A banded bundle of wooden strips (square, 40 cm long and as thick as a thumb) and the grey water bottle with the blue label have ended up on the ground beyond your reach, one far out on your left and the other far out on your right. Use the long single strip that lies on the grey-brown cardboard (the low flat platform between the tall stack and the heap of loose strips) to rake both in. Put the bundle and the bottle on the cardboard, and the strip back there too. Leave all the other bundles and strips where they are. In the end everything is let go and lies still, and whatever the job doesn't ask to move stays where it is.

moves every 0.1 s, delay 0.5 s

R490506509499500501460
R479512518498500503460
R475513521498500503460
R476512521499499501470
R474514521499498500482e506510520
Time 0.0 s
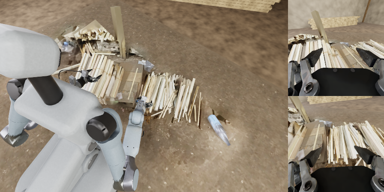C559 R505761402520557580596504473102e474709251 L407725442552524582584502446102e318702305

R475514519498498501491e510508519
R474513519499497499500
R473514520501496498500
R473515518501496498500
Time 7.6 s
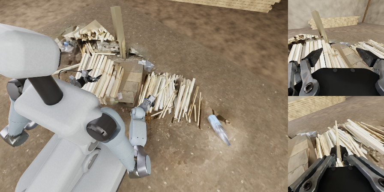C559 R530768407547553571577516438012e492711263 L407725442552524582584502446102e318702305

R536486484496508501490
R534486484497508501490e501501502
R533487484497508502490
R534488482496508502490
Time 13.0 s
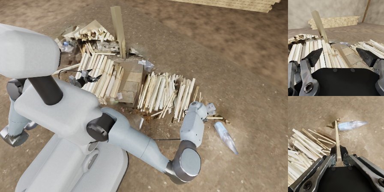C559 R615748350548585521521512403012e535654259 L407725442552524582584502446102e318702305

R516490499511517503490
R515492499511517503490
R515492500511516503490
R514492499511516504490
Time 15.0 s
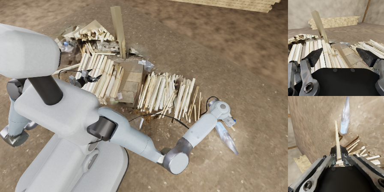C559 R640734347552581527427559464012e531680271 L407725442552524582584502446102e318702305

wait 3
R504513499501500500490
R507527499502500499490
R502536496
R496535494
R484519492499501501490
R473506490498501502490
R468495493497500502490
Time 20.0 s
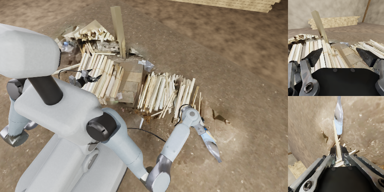C559 R595747333548586518420551470014e506691249 L407725442552524582584502446102e318702305

R474492491
R478492493e478505492
R482493494e480507496
R485492497501499499490
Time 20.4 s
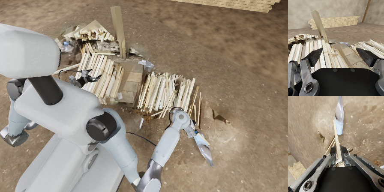C559 R583747329548586517419551470013e498693244 L407725442552524582584502446102e318702305

R487492497
R487492497
R490489503498497493490
R494485508496494488490
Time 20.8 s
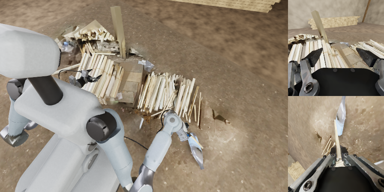C559 R572747324547587517419550470012e489694239 L407725442552524582584502446102e318702305

R493478513496491486490e488502498
R491473512496490486490e485505499
R495479512499494491490
R502486509501497495490
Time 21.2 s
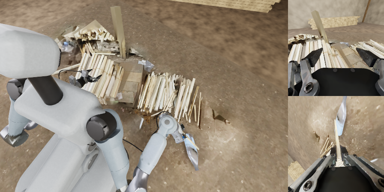C559 R565746322549586515421551467012e482694236 L407725442552524582584502446102e318702305

R507490505501499496490
R508489505502499496490
R508489505502499496490
R508489505501499496490
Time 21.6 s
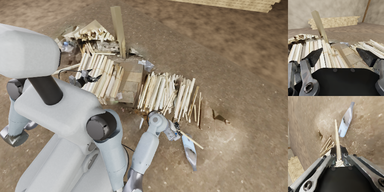C559 R561741324556581515430557457012e479694235 L407725442552524582584502446102e318702305

R505492504501499497490
R503495503
R501498501
hold
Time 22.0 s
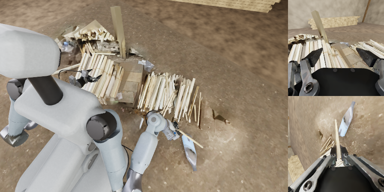C559 R561741325557581516431558457012e479694235 L407725442552524582584502446102e318702305

hold
hold
hold
hold
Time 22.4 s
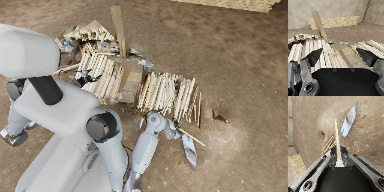C559 R562739326559579517432560457012e480693235 L407725442552524582584502446102e318702305

R494501514499495498490
R487503527498490496490
R483504533497488496490e502512512
R482504533497488496490e497517515
R480504535499489496490
R480504534499489496490
R480505533498488496490
R480504533498488495490e497514513
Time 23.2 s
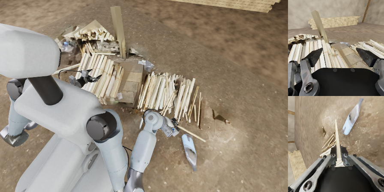C559 R559739335561576522442562447012e481695237 L407725442552524582584502446102e318702305

R480505531498489496490e492516515
R478507531499489497490
R479506531499489496490
R479508530498489496490e502509512
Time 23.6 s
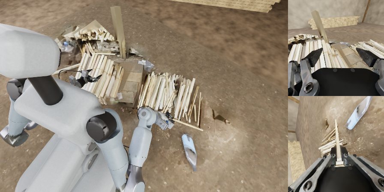C559 R552740347562573529454564438012e481699241 L407725442552524582584502446102e318702305

R479509530498490496490e500511514
R477510530498490496490
R477510529499490497490
R477511528499491497490
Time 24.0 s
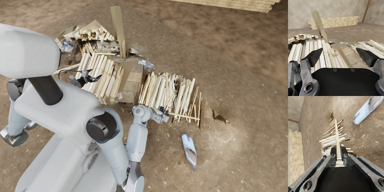C559 R545742359561570537468565431012e482703246 L407725442552524582584502446102e318702305

R478511527498491496490
R477512527498491497490
R477511527498491496490e495511515
R476512527498491496490e492512516
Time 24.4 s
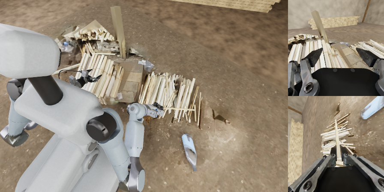C559 R536745371560567544482564426012e483706251 L407725442552524582584502446102e318702305

R475513526498491497490
R476512526498491496490
R475512526498491495490
R475512525498491495490
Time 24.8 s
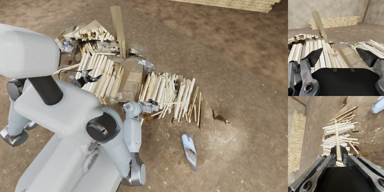C559 R528748382558565550496563423012e484710256 L407725442552524582584502446102e318702305

R474513524498491495490
R474513524498491495490
R474513523497492495490
R474513523497491494490e492508517
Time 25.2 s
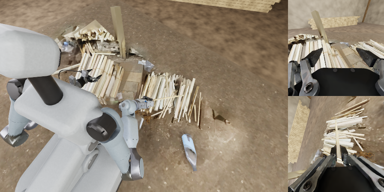C559 R519752393555563555509561421012e482714262 L407725442552524582584502446102e318702305

R472514523497490494490e493508516
R473515520497491494490
R474514520497491493490
R472515521497490492490
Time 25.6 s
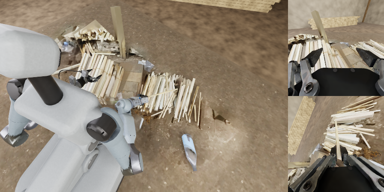C559 R509757403553560560523558422012e481717269 L407725442552524582584502446102e318702305

R472515519497490492490
R471515518497489492490
R471516518497488491490
R475514515497490492490e507502516
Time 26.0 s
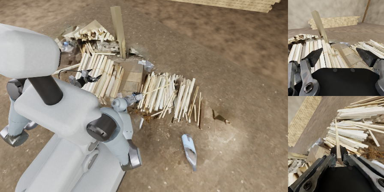C559 R497762412550558565540551424012e479719276 L407725442552524582584502446102e318702305

R474515513498490491490e508501516
R473514515498488489490
R477514510498490492490
R477513510499490492490
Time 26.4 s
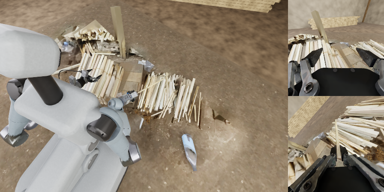C559 R487767419547555570555543429012e479721281 L407725442552524582584502446102e318702305

R473515511499488490490
R477514508498491492490
R478514507499490491490
R474515509500488489490e506500516
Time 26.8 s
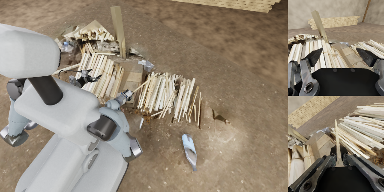C559 R476772425542551575571533438012e480722287 L407725442552524582584502446102e318702305

R478515505499491492490e506500514
R479515506500490492490
R475517508501488490490
R480517504500491492490
